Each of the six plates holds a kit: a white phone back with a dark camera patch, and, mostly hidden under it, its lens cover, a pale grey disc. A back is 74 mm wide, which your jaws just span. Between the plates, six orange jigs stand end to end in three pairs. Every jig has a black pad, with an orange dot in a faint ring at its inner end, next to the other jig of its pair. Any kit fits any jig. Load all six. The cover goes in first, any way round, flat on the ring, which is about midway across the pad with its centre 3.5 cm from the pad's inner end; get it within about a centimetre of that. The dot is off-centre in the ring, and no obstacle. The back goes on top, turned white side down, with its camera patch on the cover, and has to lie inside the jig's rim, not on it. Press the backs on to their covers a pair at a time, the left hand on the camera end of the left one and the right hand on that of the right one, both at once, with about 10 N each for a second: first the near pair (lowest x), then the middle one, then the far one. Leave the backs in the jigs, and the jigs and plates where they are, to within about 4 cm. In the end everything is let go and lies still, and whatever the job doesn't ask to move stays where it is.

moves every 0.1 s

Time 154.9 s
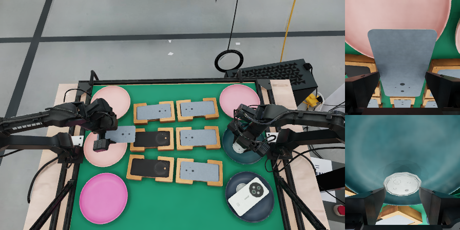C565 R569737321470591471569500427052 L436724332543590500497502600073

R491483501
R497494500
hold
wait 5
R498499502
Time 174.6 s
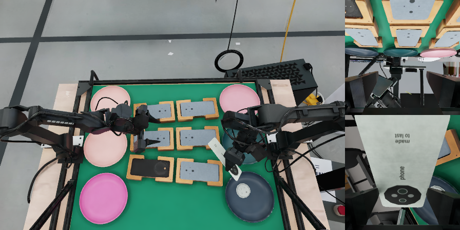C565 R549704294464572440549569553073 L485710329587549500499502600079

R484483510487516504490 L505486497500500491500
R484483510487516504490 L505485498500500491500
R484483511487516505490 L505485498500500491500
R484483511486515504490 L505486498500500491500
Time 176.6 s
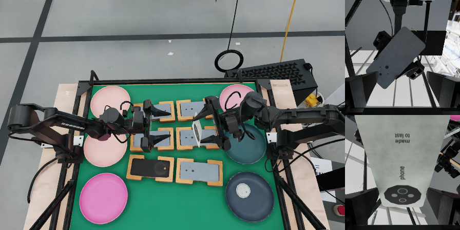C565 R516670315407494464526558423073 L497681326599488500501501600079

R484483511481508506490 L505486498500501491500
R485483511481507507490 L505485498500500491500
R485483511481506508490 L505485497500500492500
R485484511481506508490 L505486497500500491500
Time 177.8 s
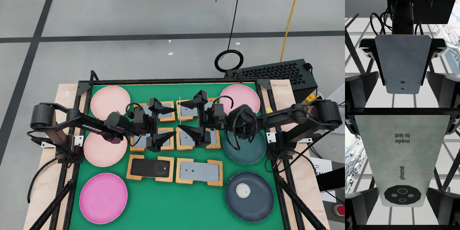C565 R503657324409458501499500400073 L502670324591459499501500600079

hold
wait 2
L502496499499499499500
L506492499
L507491499
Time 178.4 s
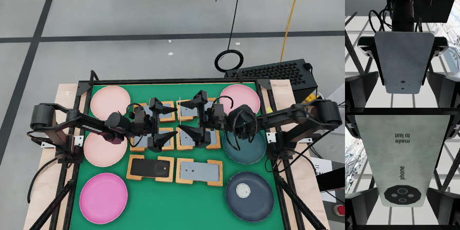C565 R503657324409458501499500400073 L503668324591458500500501600079

L507493501
L507493500
L507493500
L504497500
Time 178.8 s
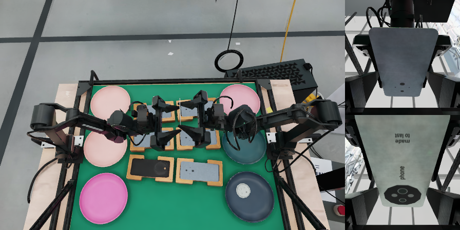C565 R503657324409458501499500400073 L506665324591458500500501600079

hold
L501501499500500500460
L501501499500500500460
L500500499500500500460
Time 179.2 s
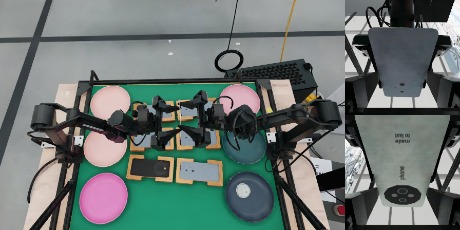C565 R503657324409458501499500400073 L506665324591458501500501600073

L500501499500500500460
L500500500500500499460
hold
hold
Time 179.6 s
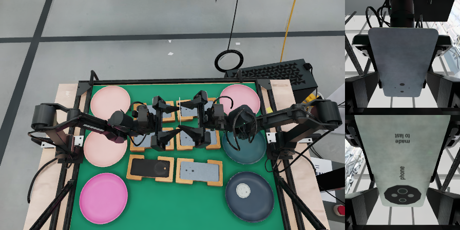C565 R503657324409458501500500400073 L506665324590457501500501600073

hold
hold
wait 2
R500500500500500500514
R500500500500500500508
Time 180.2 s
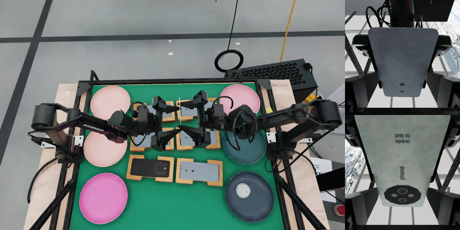C565 R503657324409458501500500400076 L506665324590457501500501600073

R500500500500500500506
hold
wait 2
R505497500 L494496500
R511494500 L489492500
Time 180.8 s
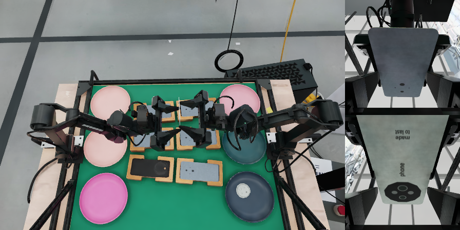C565 R504656324409458501499500400079 L505664324590457501500501600073

R514492500501499491500 L486491500
R515493500501499483500 L485491501
R514494498501499478500 L485492500501500509490
R514493497500499479500 L485492499501501517490
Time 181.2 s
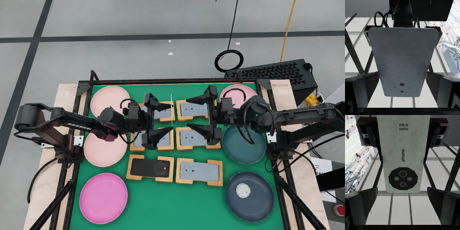C565 R509653324403475499500500400079 L499660324591459501500501600073

R514493495500499479500 L486495498501501522490
R513494494500499479500 L486494498501501521490
R511494493501499478486 L487493497502501521490
R511494492501499479486 L487493496501501521490
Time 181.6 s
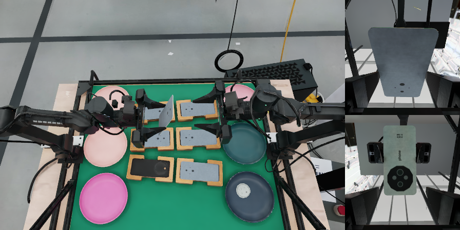C565 R515650321400508497503501400070 L493658323600493499501500600073

R510494492501498479491 L488493497501501521490
R509496493501498479500 L488494497501501521490
R507497496500499483500 L492497498501501517490
R505499497500500487500 L494497499501501512490
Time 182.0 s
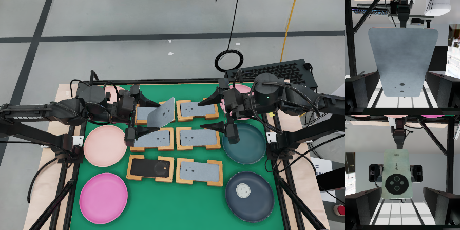C565 R518648319406533495505501400066 L489656321598519497503500600073

R503500497500500489500 L496498500501500510490
R503499498501500489500 L496499499501500511490
R502499499500499493500 L498499500501500507490
hold
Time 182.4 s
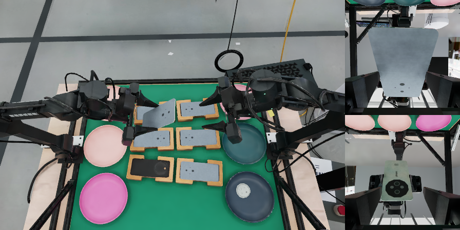C565 R519648318410544496505501400066 L488656321595530497504500600073

hold
hold
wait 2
R499504498501499499500
R497514492504495497500
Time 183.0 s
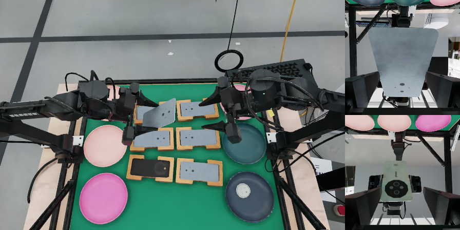C565 R519649318411545495507502400066 L488656321595530497503500600073

R496529484507490493500
R495544476510485490500
R498556468512480488500
R502566462514475486500
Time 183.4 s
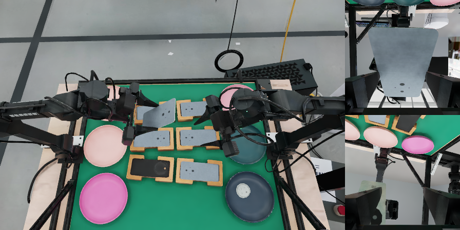C565 R518667307421558483531514406066 L488656321595530497503500600073

R509573459516471485500
R517579457516467485500
R527581457515465485500
R537580458514463486500
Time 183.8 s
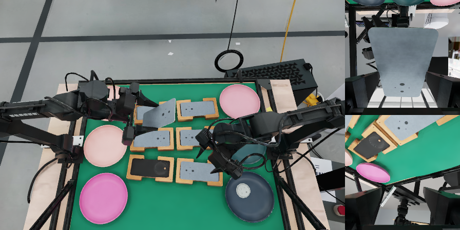C565 R527698290447577466572521434066 L488656321595530497503500600073

R545577462513462487500
R552572468511462487500
R556565474508463488500
R558558481506466489500
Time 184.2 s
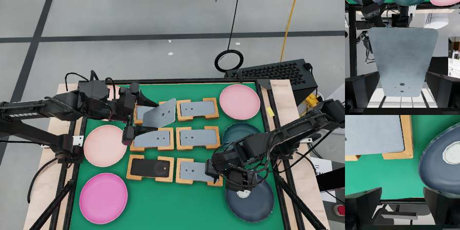C565 R548725278482589458598512483066 L488656321595530497503500600073

R556549486504469491500
R551539492503473492500
R543530496502478493500
R532521498501484495500
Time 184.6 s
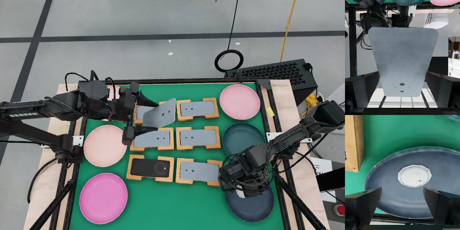C565 R567740275506591459598502518066 L488656321595530497503500600073

R520512500500491497500
R508505500500497499500
R502501500
hold
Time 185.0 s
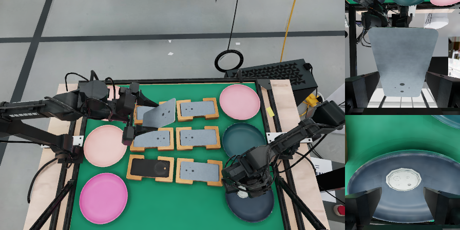C565 R571742275509591459597500523066 L488656321595530497503500600073

hold
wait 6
L497509495499501502490
L488534484497502510490
L473564471495503520490
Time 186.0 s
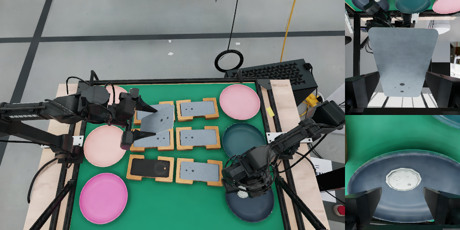C565 R571742275509591459597500523066 L485664317592538494505502600073

L455589464495503529490
L437603463497503535490
L424606470501503536490
L417598481505503534490
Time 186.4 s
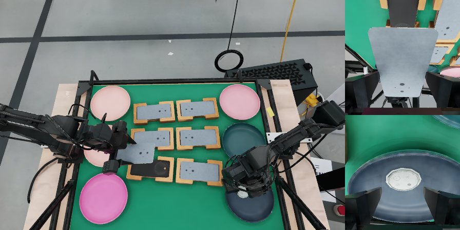C565 R571742275509591459597500523066 L458703303565575490507508599073

L421583493507502530490
L435561502508501523490
L459536504506501514490
L484514502503501505490
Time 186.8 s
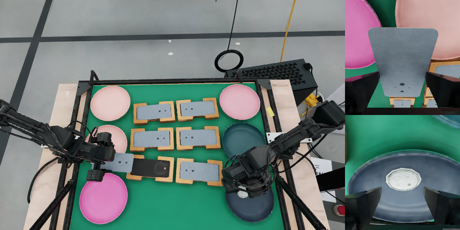C565 R571742275509591459597500523066 L437724303542591496507501600073

L498502501
hold
hold
hold
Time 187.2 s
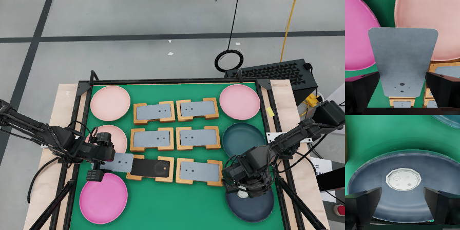C565 R571742275509591459597500523066 L436724303541591496507501600073

hold
R499502500
R500504500
R500505500
R500504500
R500504500
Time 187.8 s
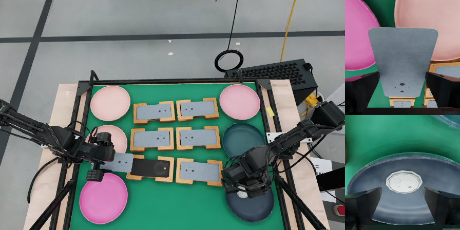C565 R571743275509591459597500523066 L436724303541591496507501600073

R501504500
R501504500
R500503501
R500503501
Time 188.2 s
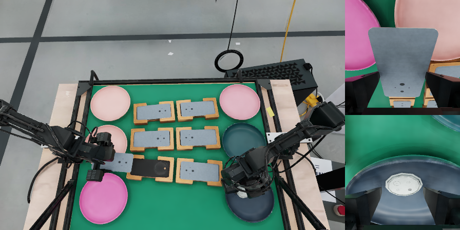C565 R571745275509591459597500523066 L436724303541591496508501600073

R500503500
R501504500
R501503500
R500500500
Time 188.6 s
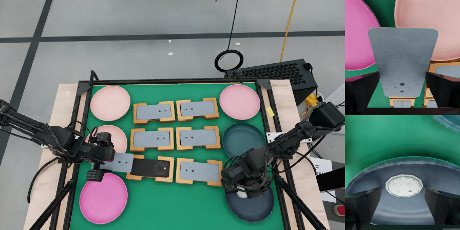C565 R571745275509591459597501523066 L436724303541591496508501600073

hold
R500499500
hold
R500500500500500500460
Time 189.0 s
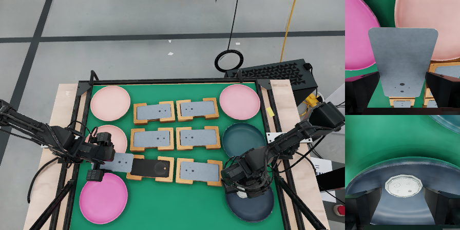C565 R571745275509591459597500523060 L436724303541591496508501600073

R499500500500500500460
R500500500500500500460
R500500500500500500460
R500500500500500500460
